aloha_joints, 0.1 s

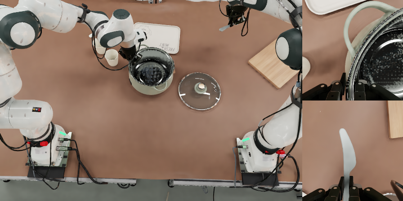R joints 33 16 -23 -106 8 121 63, 606 -400 223, 0 0 -100, -84 -55 1, 13. L joints 2 29 -44 -122 25 142 -35, 425 132 90, -3 -9 -100, -38 -92 9, 19. Camera -297 24 1180, 41 0 -91, 3 -100 2
[0.032, 0.498, -0.762, -2.125, 0.431, 2.481, -0.616, 0.21, 0.578, 0.282, -0.410, -1.858, 0.137, 2.115, 1.097, 0.15]

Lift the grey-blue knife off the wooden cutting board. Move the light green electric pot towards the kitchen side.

[0.033, 0.491, -0.764, -2.126, 0.429, 2.476, -0.615, 0.00, 0.578, 0.282, -0.410, -1.858, 0.137, 2.115, 1.097, 0.00]
